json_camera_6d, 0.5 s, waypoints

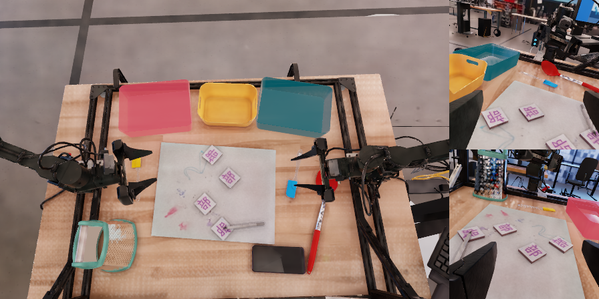R 206 65 826, -98 11 15, -9 -99 13, 66. L -207 45 802, 96 -22 16, 27 85 -46, 80. Camera 972, -2 -33 -94
{"right": {"position": [0.206, 0.065, 0.826], "rotation": [-0.165, -0.117, -0.979, -0.093, -0.987, 0.133], "gripper": 0.066}, "left": {"position": [-0.207, 0.045, 0.802], "rotation": [0.038, -0.488, -0.872, 0.269, 0.845, -0.462], "gripper": 0.080}}

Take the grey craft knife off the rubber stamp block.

{"right": {"position": [0.200, 0.073, 0.829], "rotation": [-0.180, -0.133, -0.975, -0.096, -0.984, 0.152], "gripper": 0.059}, "left": {"position": [-0.200, 0.053, 0.803], "rotation": [0.068, -0.505, -0.861, 0.299, 0.833, -0.465], "gripper": 0.080}}
